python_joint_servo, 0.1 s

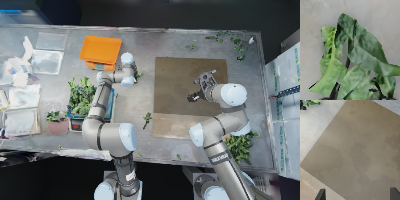R joints -67 -85 -101 -62 93 -7, 549 -199 336, 32 19 -93, 50 -86 0, 87. L joints -89 -136 -70 -65 90 -106, 760 190 25, -1 0 -100, 96 30 -1, 53. Camera 298 6 1137, 25 6 -97, 1 -100 -5
right.servo_j([-1.167, -1.488, -1.763, -1.086, 1.621, -0.116])
right.gripper.move(0.087)
left.servo_j([-1.549, -2.375, -1.214, -1.135, 1.570, -1.853])
left.gripper.move(0.053)

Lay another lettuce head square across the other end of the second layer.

left.servo_j([-1.548, -2.294, -1.073, -1.351, 1.570, -1.851])
left.gripper.move(0.054)
